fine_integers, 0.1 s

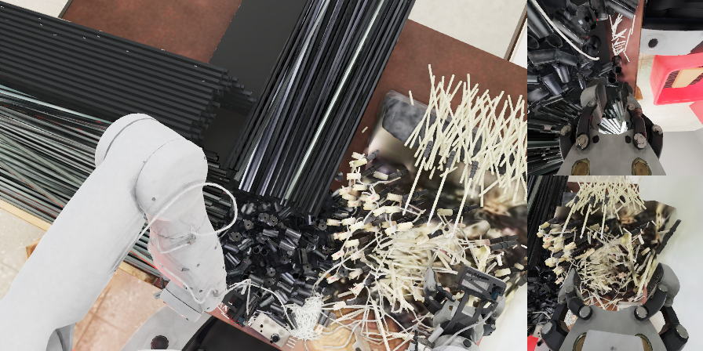R 461 -241 248, 81 13 -57, 18 -98 3, 120. L 187 168 56, 0 7 -100, -100 -1 0, 23. Camera 224 31 1216, 20 14 -97, 56 -83 0
46078,-24083,24769,-27281,-2645,-14234,12020,18700,16753,5565,-22004,21685,793,2284

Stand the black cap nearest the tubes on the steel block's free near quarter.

46078,-24083,24769,-27281,-2646,-14234,12020,18740,16687,5394,-22000,21679,786,2252
